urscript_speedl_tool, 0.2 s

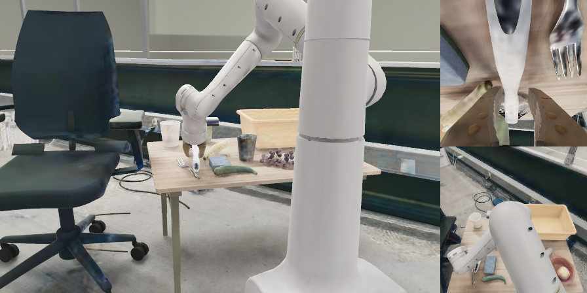R -94 380 1303, -5 82 57, -100 0 -8, 50. Camera 406, 0 26 97, 100 0 0

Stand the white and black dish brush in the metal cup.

speedl(in_tool([0.009, 0.000, 0.019, 0.00, 0.00, 0.00]), a=5)
rq_move(170)
